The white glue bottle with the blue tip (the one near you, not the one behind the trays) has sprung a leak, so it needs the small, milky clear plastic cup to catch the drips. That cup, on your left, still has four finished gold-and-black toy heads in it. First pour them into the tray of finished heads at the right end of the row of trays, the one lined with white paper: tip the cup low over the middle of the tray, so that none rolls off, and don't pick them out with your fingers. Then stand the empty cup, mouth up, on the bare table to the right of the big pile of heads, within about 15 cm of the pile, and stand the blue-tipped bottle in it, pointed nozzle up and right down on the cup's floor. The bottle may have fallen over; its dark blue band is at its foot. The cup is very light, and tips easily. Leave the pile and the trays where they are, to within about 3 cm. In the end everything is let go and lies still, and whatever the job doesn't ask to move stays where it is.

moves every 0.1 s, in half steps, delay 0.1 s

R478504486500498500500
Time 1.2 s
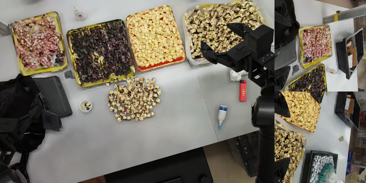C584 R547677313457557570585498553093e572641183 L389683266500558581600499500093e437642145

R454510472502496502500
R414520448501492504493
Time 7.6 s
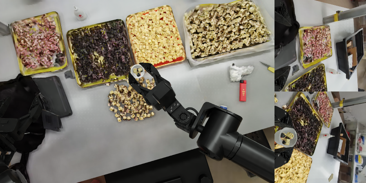C584 R486687288442542569576498565042e593632197 L389683266500558581600499500093e437642145

R625498564503514496490e540476483
R627498565503514496490
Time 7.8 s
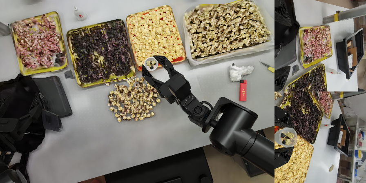C584 R498687294445542572579497562042e598629196 L389683266500558581600499500093e437642145

R630502567503512492490
R629506565506512491490
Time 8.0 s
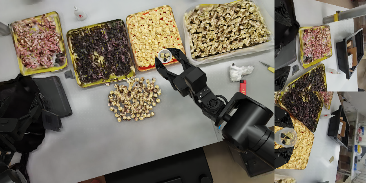C584 R513686302450542576582495557042e603625196 L389683266500558581600499500093e437642145

R627508565509508485490
R625514562507506481490
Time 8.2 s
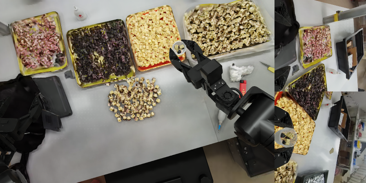C584 R522686307453542578583491555042e605623197 L389683266500558581600499500093e437642145

R627514565510502477490e515484507
R624512566515500474490e508490510
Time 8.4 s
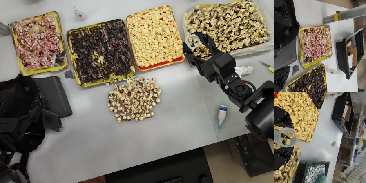C584 R537688314457542580582481555042e608621198 L389683266500558581600499500093e437642145

R629518565515500470490
R627522563514496466490
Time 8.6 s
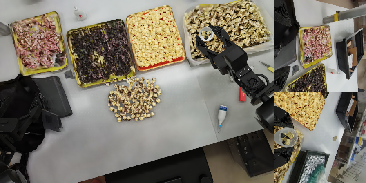C584 R546689319460542581580473554042e608620199 L389683266500558581600499500093e437642145

R623520564520490455490
R617524561522484445490
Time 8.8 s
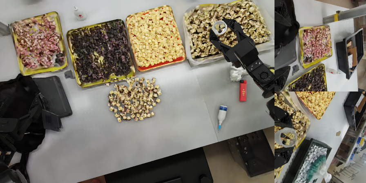C584 R561691327464541584571454553042e608618203 L389683266500558581600499500093e437642145

R575522537526474431490
R539512521530466422490e503486527
